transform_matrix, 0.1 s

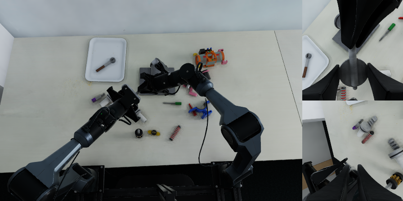R 325 62 210, -2 80 -60, -13 -60 -79, 12. L 296 101 191, 61 -38 -69, -71 -65 -27, 48. Camera -5 42 993, 34 -2 -94, -3 -100 1
right matrix: 0.991 -0.131 -0.018 0.325 -0.065 -0.601 0.797 0.062 -0.115 -0.789 -0.604 0.210; gripper: 0.012
left matrix: 0.348 -0.710 0.612 0.296 -0.659 -0.650 -0.379 0.101 0.666 -0.271 -0.694 0.191; gripper: 0.048

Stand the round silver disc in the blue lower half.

right gripper: 0.000
left matrix: 0.349 -0.711 0.611 0.296 -0.660 -0.649 -0.378 0.101 0.666 -0.272 -0.695 0.191; gripper: 0.063
